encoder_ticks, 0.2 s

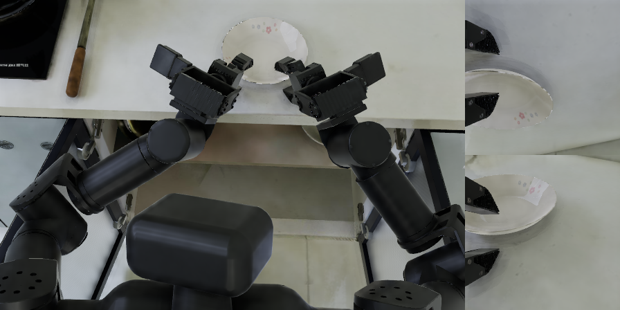R joints -39 -35 32 -113 -130 -12 -72, 594 -119 399, 68 30 -66, -55 -38 -74, 20. L joints -53 18 -56 -106 117 -32 75, 594 -27 403, 70 -27 -66, 55 -39 74, 19. Camera -124 -40 1323, 49 2 -87, 5 -100 0
1608,1652,2406,759,573,1914,1233,20,1449,2257,1410,845,3377,1685,2898,19

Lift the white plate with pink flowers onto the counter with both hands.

1610,1643,2398,739,567,1908,1219,28,1448,2264,1413,825,3377,1681,2918,28
